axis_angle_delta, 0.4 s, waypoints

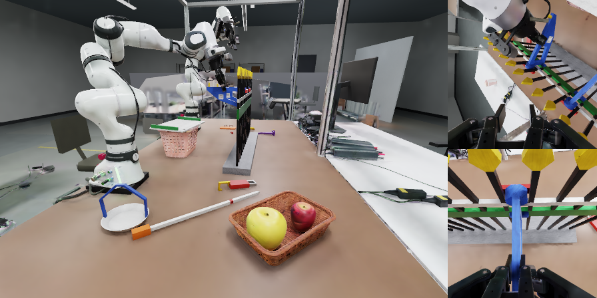R 378 -74 401, 33 -2 -94, -5 -100 0, 13. L 425 123 653, 37 -60 -71, -37 60 -71, 39. Camera 556 -1301 454, -14 94 -32, 99 14 0

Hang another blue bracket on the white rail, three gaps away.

right position: -0.2 0.2 -0.2; rotation: 0.38 -0.73 -0.57 1.4; gripper: 0.0
left position: 0.0 0.0 0.0; rotation: 0.33 -0.50 -0.80 0.1; gripper: 4.0
